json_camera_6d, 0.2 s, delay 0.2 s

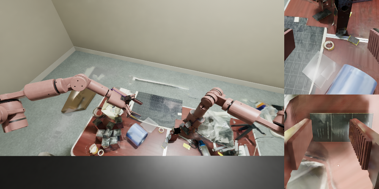R 312 234 843, 1 61 79, -54 -67 52, 39. L -9 85 680, 79 45 41, -13 78 -61, 73. Base. Camera 868, -1 -61 -79
{"right": {"position": [0.312, 0.234, 0.843], "rotation": [-0.844, 0.427, -0.323, -0.536, -0.666, 0.519], "gripper": 0.039}, "left": {"position": [-0.009, 0.085, 0.680], "rotation": [0.597, -0.426, -0.680, -0.135, 0.782, -0.608], "gripper": 0.073}, "base": [0.000, 0.000, 0.000]}

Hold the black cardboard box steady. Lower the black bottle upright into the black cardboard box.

{"right": {"position": [0.326, 0.219, 0.768], "rotation": [-0.922, 0.252, -0.294, -0.379, -0.741, 0.554], "gripper": 0.040}, "left": {"position": [-0.010, 0.149, 0.721], "rotation": [0.641, -0.505, -0.578, 0.078, 0.792, -0.606], "gripper": 0.068}, "base": [0.000, 0.000, 0.002]}
